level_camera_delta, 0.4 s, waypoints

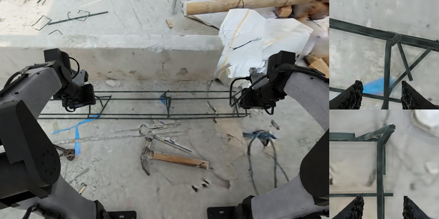R 326 558 317, 1 97 25, 100 0 -1, 41. L -278 570 324, 1 97 25, 98 -7 20, 41. Camera 641, 2 89 46, 100 -2 0

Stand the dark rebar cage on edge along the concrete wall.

R499515503501500500497 L504511503501501500497
